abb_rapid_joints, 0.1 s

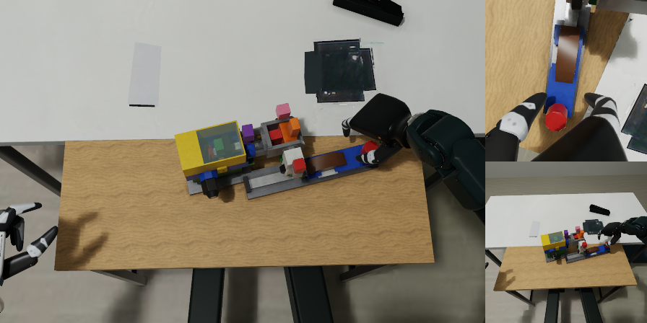R joints -57 -45 46 12 -25 -1 43, 499 -169 91, -12 22 -97, 92 39 -3, 42, tips 9 66 189, 25 125 187, 7 87 132, -14 98 127, -34 112 121. L joints 17 71 -12 -20 -2 -20 48, 324 350 229, 56 -83 0, 70 47 54, 37, tips 10 98 185, 0 140 196, 15 94 146, 37 102 140, 57 114 131. Camera 180 39 1017, 29 0 -96, 1 -100 0
T_ROB_R: MoveAbsJ [-57.3,-45.4,46.1,11.8,-25.0,-1.0,43.4], vmax, fine, tool0;
T_ROB_R: g_MoveTo 41.6;
T_ROB_R: Set_thumb [9.0,66.1,188.9];
T_ROB_R: Set_index [24.9,125.5,187.4];
T_ROB_R: Set_middle [7.1,87.2,131.7];
T_ROB_R: Set_ring [-14.5,98.1,126.9];
T_ROB_R: Set_little [-33.8,112.1,120.9];
T_ROB_L: MoveAbsJ [17.0,71.5,-11.8,-20.1,-1.8,-20.0,47.8], vmax, fine, tool0;
T_ROB_L: g_MoveTo 36.7;
T_ROB_L: Set_thumb [10.1,97.8,185.1];
T_ROB_L: Set_index [0.1,140.2,195.8];
T_ROB_L: Set_middle [15.2,94.1,146.0];
T_ROB_L: Set_ring [37.0,101.9,139.6];
T_ROB_L: Set_little [57.1,113.6,131.4];

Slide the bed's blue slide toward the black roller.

T_ROB_R: MoveAbsJ [-52.6,-49.8,41.4,15.3,-19.2,-6.0,38.4], vmax, fine, tool0;
T_ROB_R: g_MoveTo 48.5;
T_ROB_R: Set_thumb [8.9,66.3,188.9];
T_ROB_R: Set_index [24.9,125.3,187.4];
T_ROB_R: Set_ring [-14.4,98.2,126.8];
T_ROB_L: g_MoveTo 42.1;
T_ROB_L: Set_thumb [10.1,98.0,185.0];
T_ROB_L: Set_index [0.2,140.0,195.8];
